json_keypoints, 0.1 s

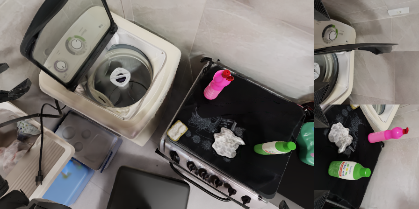R 268 -445 246, 77 29 -57, 36 -93 1, 108. L 408 585 275, 92 -28 -28, -29 -96 0, 108. Camera 246 20 899, 27 8 -96, 28 -96 0
{"right": {"points": [175.6, -479.7, 314.4, 244.5, -385.0, 245.3, 291.0, -504.2, 246.7]}, "left": {"points": [298.1, 618.8, 309.4, 389.7, 524.2, 275.1, 426.7, 646.7, 275.3]}}

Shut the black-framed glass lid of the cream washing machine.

{"left": {"points": [305.1, 624.8, 310.8, 396.8, 530.2, 277.2, 434.0, 652.7, 277.4]}}
